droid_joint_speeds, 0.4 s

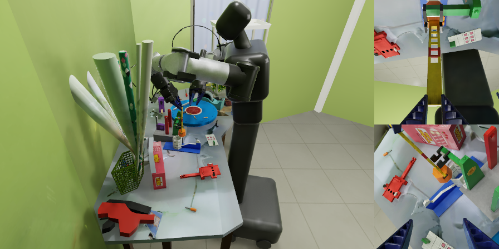R joints -37 -67 40 -142 -73 51 -62, 253 -16 240, 16 73 -66, 72 -54 -43, 59. L joints -108 47 -99 -74 136 95 44, 298 114 278, -51 -1 -86, 2 -100 0, 17. Camera 58 1124 886, 17 -81 -57, -98 -20 0

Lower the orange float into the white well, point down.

[0.00, 0.00, 0.00, 0.00, 0.00, 0.00, 0.00, 0.42, 0.00, -0.03, 0.00, 0.08, 0.00, 0.03, 0.03, 1.00]
